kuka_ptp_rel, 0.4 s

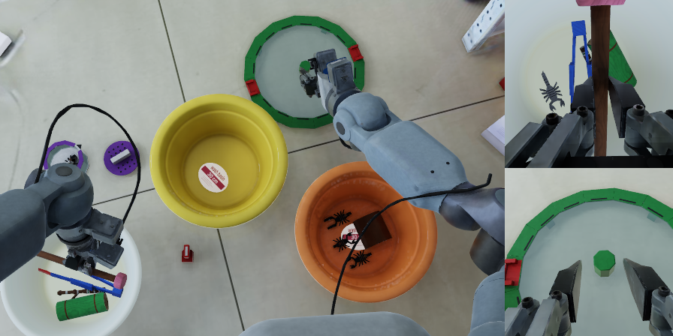R joints -24 68 -38 54 64 -16 14, 662 -112 95, 66 21 -72, 27 -96 -2, 39. L joints 3 -23 75 -97 8 12 69, 228 374 147, -34 8 -94, -86 37 35, 13. Camera 112 53 1433, 23 -1 -97, -6 -100 0

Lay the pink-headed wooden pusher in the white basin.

R: PTP_REL {A1 0.22, A2 0.17, A3 -0.51, A4 -0.56, A5 -0.21, A6 0.34, A7 -0.36}
R: GRIP(39.7)
L: PTP_REL {A1 8.22, A2 -9.86, A3 -0.68, A4 17.55, A5 -7.34, A6 5.36, A7 -6.12}
L: GRIP(0.0)
